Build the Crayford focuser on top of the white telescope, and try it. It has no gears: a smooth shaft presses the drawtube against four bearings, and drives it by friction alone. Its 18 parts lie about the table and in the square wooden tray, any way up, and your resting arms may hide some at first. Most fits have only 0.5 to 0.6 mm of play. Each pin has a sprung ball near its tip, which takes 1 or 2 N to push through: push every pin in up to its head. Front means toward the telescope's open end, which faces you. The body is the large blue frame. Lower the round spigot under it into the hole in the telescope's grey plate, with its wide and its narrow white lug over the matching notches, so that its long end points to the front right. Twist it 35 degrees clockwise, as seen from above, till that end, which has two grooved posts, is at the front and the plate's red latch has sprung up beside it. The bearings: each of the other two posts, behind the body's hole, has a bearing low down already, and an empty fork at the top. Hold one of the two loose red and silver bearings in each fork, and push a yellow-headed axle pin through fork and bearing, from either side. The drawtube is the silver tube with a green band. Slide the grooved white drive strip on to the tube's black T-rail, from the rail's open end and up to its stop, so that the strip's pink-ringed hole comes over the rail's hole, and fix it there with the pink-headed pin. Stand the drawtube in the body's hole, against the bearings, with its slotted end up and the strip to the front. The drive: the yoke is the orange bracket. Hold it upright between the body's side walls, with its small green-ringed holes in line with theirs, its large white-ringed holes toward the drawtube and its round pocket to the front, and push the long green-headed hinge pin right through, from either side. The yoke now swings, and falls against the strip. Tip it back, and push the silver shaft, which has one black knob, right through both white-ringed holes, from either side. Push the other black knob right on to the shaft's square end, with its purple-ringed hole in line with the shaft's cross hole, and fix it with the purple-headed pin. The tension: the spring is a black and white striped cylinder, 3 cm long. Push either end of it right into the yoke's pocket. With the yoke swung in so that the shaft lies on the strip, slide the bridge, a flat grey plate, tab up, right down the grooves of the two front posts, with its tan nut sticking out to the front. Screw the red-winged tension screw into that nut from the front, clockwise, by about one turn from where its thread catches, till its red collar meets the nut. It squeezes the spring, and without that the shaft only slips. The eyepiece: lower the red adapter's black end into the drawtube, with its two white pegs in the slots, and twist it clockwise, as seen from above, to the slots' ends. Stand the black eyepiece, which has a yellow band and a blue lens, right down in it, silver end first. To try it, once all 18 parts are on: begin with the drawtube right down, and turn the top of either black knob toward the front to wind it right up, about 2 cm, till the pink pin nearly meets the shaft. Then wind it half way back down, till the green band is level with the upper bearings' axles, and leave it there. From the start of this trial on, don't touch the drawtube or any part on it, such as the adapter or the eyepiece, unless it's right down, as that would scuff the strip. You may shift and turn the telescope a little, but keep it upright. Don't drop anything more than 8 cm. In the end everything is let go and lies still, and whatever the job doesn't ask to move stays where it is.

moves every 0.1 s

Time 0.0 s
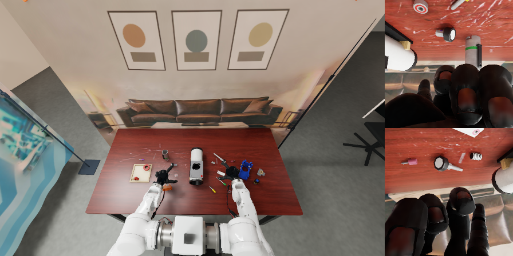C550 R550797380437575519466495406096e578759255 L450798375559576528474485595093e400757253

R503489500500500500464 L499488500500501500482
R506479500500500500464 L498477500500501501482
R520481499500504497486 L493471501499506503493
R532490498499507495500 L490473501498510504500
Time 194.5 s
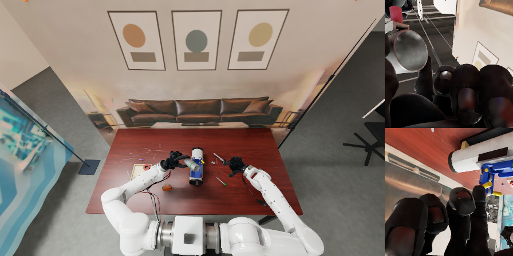C550 R553761371460592494532508406060e613718265 L484743378597516483523423560042e385732313

R485490492513496499500
R481489490515495499500
R480487490517495499500
R478486488518495500500
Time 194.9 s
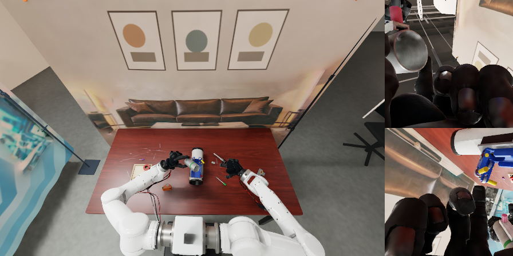C550 R546756368463592513539528412060e612720260 L484743378597516483523423560042e385732313

R478485488517495500500
R478485488517495499500
R478485489518495499500
R478485489518495500500
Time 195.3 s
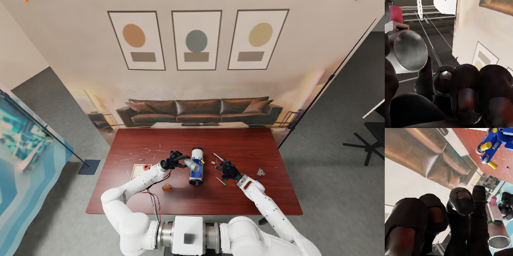C550 R538750364464587534546548425060e610724255 L484743378597516483523423560042e385732313

R477486489517495500500
R477485489517494499500
R476485488517494499500
R477484489518495500500
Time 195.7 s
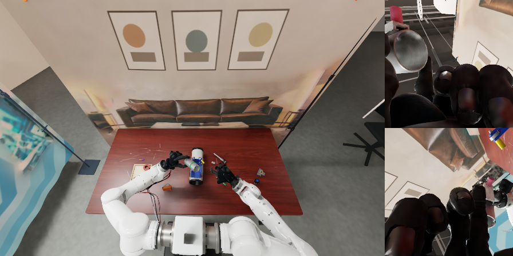C550 R529745360464577552552563443060e608726254 L484743378597516483523423560042e385732313

R476484490518494500500
R476484490518494499500
R476483490518495499500
R476483490518495500500
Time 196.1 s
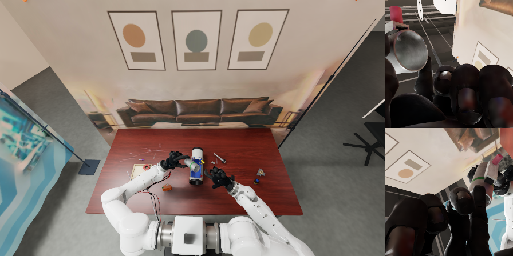C550 R520739357461563568558574464060e606730255 L484743378597516483523423560042e385732313

R476483491518494500500
R476483492518494499500
R476483493518494499500
R476484494517495500500
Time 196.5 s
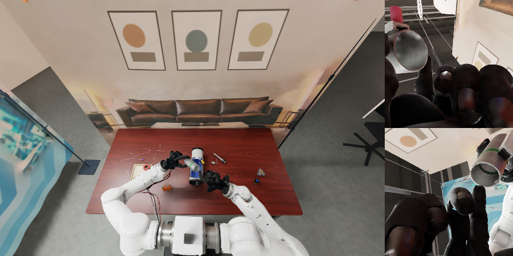C550 R511733354457545578562578489060e603736259 L484743378597516483523423560042e385732313

R477485495516495500500
R483489498511496500500
R490493501506498500500
R493496502504499500500
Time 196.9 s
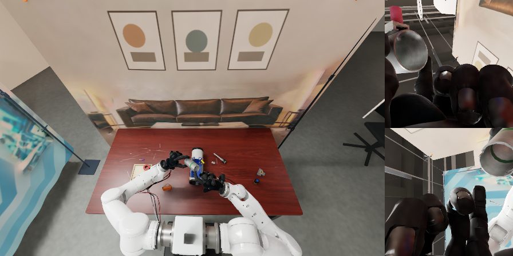C550 R505730353454535582563578502060e600741262 L484743378597516483523423560042e385732313

R493496502503499500500
R493496502503499500500
R494496502
R496498501
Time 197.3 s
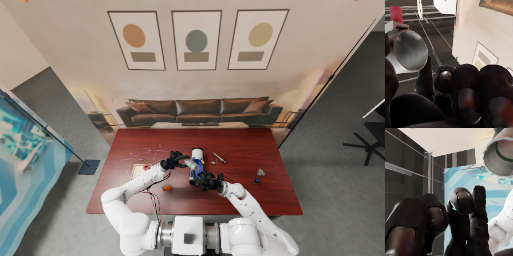C550 R503729354453533582563578505060e599743265 L484743378597516483523423560042e385732313

hold
hold
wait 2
R498501507
R496502512
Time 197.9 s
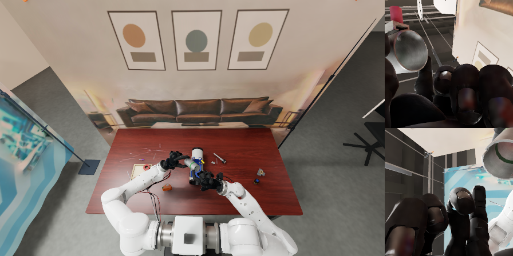C550 R502729356453533582563578505060e598744266 L484743378597516483523423560042e385732313

R495502513501499500500
R496501508
R497501507
R497501506
